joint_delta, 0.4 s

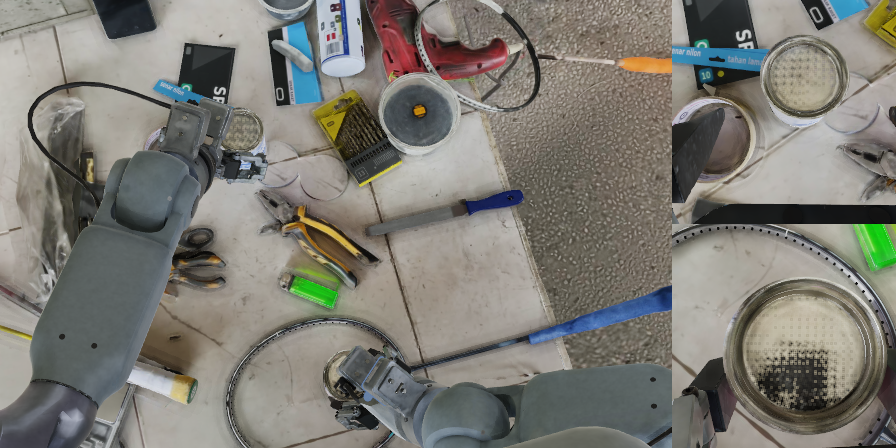R joints -47 56 -55 98 54 -24 37, 262 12 50, 40 33 -86, 64 -77 0, 69. L joints 27 -66 25 -63 -40 41 5, 605 88 103, 44 -30 -85, -56 -83 1, 101. Camera 109 69 1439, 25 -7 -97, -26 -97 0

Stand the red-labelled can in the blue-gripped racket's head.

R515501479499514512507459 L475492532541496484517500
